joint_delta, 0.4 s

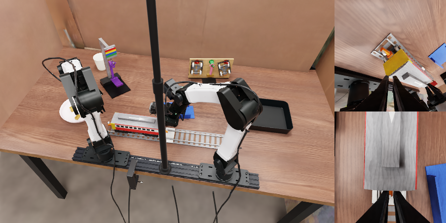R joints 51 88 52 -37 -16 -39, 173 29 79, 0 42 -91, 100 3 2, 6. L joints 37 80 57 -81 20 -6, 166 308 127, 3 -41 -91, 72 -62 30, 5. Camera -472 -96 919, 65 11 -75, 17 -99 0

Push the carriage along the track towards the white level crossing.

R512517510504500519499 L499502492500496504499
